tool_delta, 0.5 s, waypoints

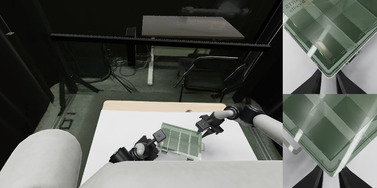R 295 633 328, -39 89 -22, -48 0 88, 21. L 73 644 263, 59 74 34, 48 2 -88, 21. Base. Camera 685, 1 72 69, 100 -1 0

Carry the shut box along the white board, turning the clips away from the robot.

R511498503494500509499 L497487495494500507499 B500500500
